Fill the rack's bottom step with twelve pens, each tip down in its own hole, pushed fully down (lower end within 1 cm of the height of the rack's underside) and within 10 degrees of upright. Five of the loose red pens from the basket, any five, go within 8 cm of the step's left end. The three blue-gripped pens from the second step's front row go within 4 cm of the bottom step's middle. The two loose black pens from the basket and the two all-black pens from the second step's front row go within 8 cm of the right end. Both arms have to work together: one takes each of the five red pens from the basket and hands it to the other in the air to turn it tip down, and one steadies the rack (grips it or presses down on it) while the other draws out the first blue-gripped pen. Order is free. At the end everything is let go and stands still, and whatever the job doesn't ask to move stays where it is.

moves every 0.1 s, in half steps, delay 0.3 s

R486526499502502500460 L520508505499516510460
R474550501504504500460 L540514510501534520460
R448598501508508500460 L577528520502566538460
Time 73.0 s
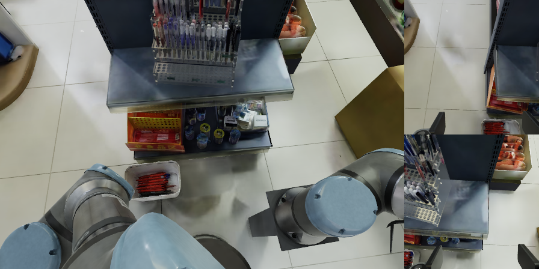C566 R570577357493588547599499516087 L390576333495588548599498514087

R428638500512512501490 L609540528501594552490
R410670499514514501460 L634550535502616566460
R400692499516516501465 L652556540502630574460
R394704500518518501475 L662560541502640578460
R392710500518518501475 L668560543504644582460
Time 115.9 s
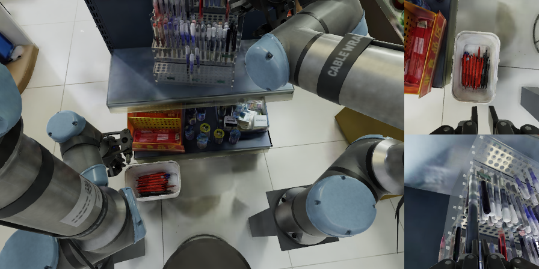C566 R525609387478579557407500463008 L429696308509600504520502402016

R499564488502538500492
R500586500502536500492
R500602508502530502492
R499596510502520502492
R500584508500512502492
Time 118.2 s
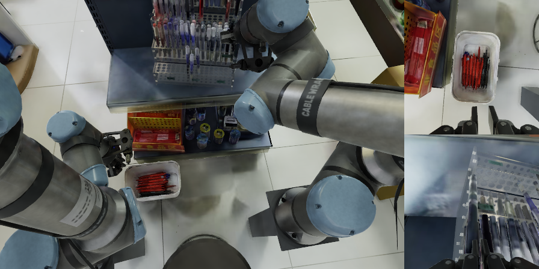C566 R524631383489579561401499484008 L429696308509600504520502402016

R500558500
R500552500
R500536498
R500524498
R500514498
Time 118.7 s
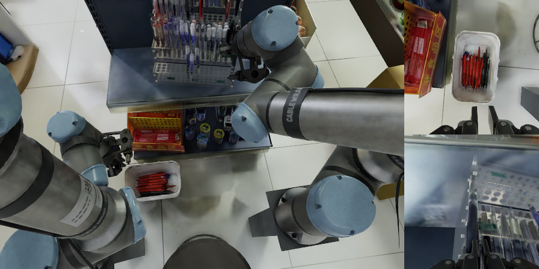C566 R524641383489579561401499484008 L429696308509600504520502402016

R500508500
R498504500
hold
hold
hold
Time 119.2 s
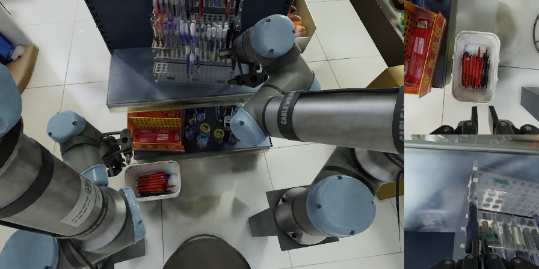C566 R524645383489579561401499484008 L429696308509600504520502402016

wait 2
R502498500500500498514
R502496500500498498506
R500484496500498500506
R498472492502498500506
R497456488
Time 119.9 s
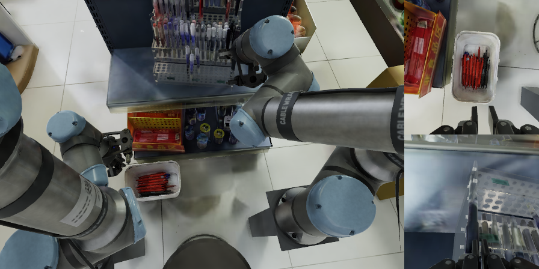C566 R524645383490579561401500484008 L429696308509600504520502402016

R495444486500496500500
R492434496500490500500
R490430505500482500500
R489436513500478500500
R491442520500478500500
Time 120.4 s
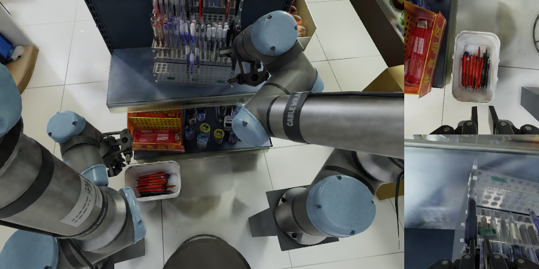C566 R524641382489579561401500483013 L429696308509600504520502402016

R493458516500482500500
R495472512500488500500
R496484506500494500500
R498490504
R498494502
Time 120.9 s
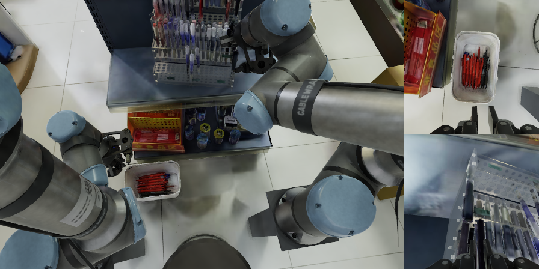C566 R523632384484579559404500474013 L429696308509600504520502402016

R500496502
hold
hold
hold
hold
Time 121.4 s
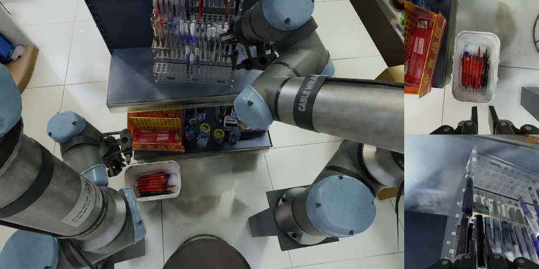C566 R522631384483579559404500472013 L429696308509600504520502402016

hold
R496500508
R493500516
R493500522
R491502526
R493502526
R493502524
R495502518
R495502512
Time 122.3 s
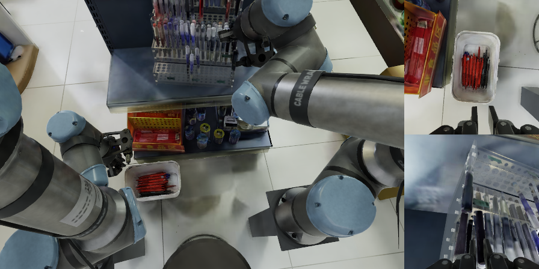C566 R522630386483579559404500472013 L429696308509600504520502402016

R498502506
hold
hold
hold
hold
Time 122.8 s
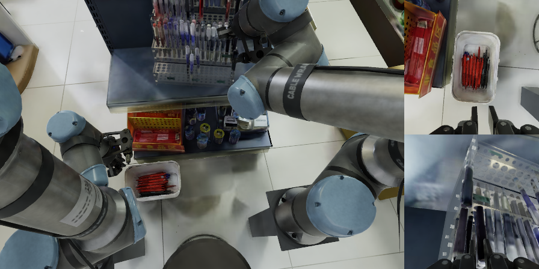C566 R521630389483579559404500472013 L429696308509600504520502402016

R500500502500500500486
R500500502500500500486
R500500502500500500486
hold
R500500500500500500492
R500500500500500500492
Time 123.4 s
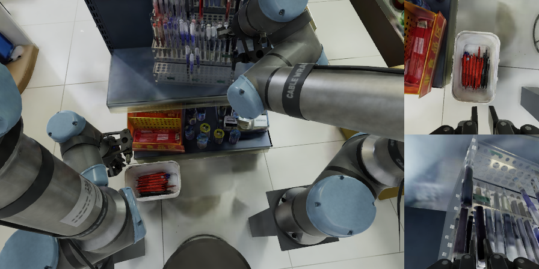C566 R521631389483579559404500472008 L429696308509600504520502402016

R500472500500500500492
R500446500
R500412500
R500386500
R500382498
R500386498
R501404488
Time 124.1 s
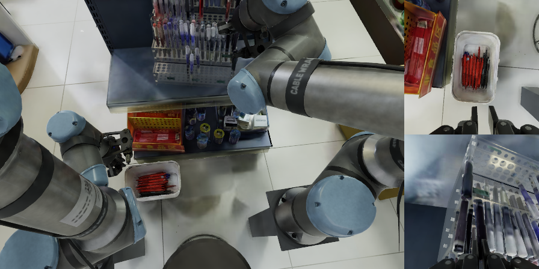C566 R520625389483579559404500472008 L429696308509600504520502402016

R499420478
R496446462
R495468450
R490496453500506500492
R486520459500510500492
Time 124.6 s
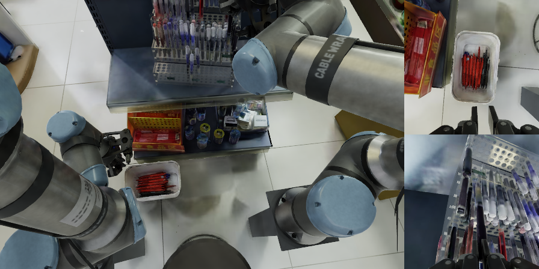C566 R520610388483579559404500472008 L429696308509600504520502402016

R479550477500516500492
R474572493500522500492
R476590503500520500492
R481604509500516500492
R487598509500512500492
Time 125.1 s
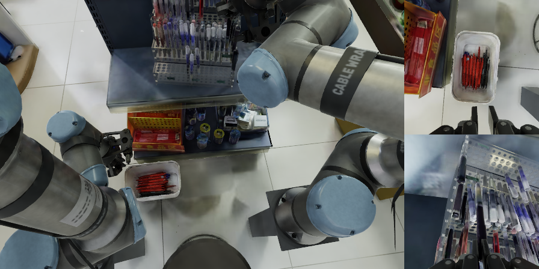C566 R519609383485579560403500475008 L429696308509600504520502402016

R494586508500506500492
R498562504
R500540502
R502522500
R502512500
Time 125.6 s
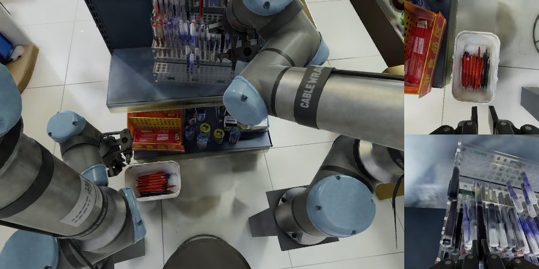C566 R516623384489579561402500483008 L429696308509600504520502402016

R502506500
R502504500
hold
hold
hold
